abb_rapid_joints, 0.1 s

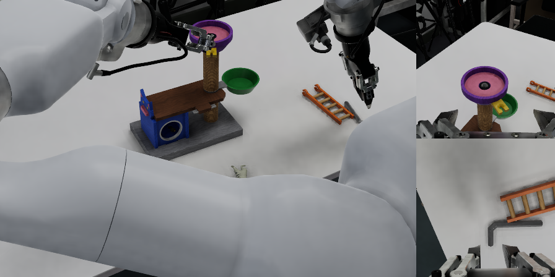R joints 70 69 -135 97 70 -41 -42, 440 -309 68, -9 -30 -95, 96 -28 0, 25. L joints -64 -37 97 -106 -99 21 16, 541 31 269, 40 -71 -57, -87 -50 0, 87. Camera -211 454 807, 64 -39 -66, -52 -85 0
T_ROB_R: MoveAbsJ [70.0,68.9,-134.6,97.4,69.9,-40.8,-42.1], vmax, fine, tool0;
T_ROB_R: g_MoveTo 25.0;
T_ROB_L: MoveAbsJ [-64.1,-37.0,96.6,-106.4,-98.6,20.6,16.0], vmax, fine, tool0;
T_ROB_L: g_MoveTo 87.4;

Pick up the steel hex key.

T_ROB_R: MoveAbsJ [68.4,68.5,-134.5,96.9,70.0,-40.5,-40.5], vmax, fine, tool0;
T_ROB_R: g_MoveTo 25.7;
T_ROB_L: g_MoveTo 87.8;
